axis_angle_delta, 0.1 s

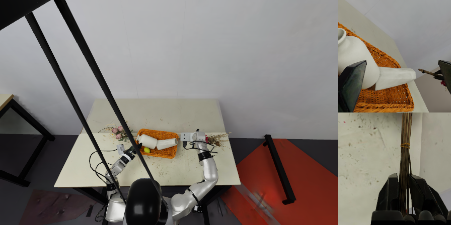R 377 -246 188, 40 1 -92, 91 -8 40, 12. L 346 93 187, 83 -56 0, -34 -51 79, 81. Camera -95 -66 1014, 64 -3 -76, -2 -100 2

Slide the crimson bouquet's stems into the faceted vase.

right position: 0.9 0.0 0.4; rotation: -0.85 -0.19 0.50 11.2; gripper: 0.0
left position: 0.0 0.0 0.0; gripper: 8.1
